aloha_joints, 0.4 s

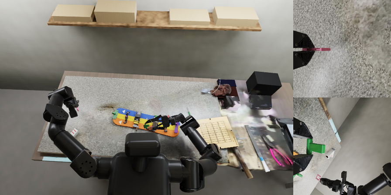R joints 154 -140 -139 -87 -23 -36 70, 346 -16 166, -21 96 -19, 83 28 49, 32. L joints -107 53 -137 -47 -43 -48 -15, 532 573 80, 30 15 -94, -44 90 0, 6. Camera -151 -37 1344, 53 2 -85, 5 -100 0
[-1.859, 0.928, -2.391, -0.815, -0.745, -0.837, -0.257, 0.06, 2.694, -2.451, -2.433, -1.516, -0.400, -0.626, 1.221, 0.31]

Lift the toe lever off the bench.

[-1.859, 0.928, -2.391, -0.815, -0.745, -0.837, -0.257, 0.00, 2.731, -2.435, -2.451, -1.494, -0.446, -0.624, 1.220, 0.00]
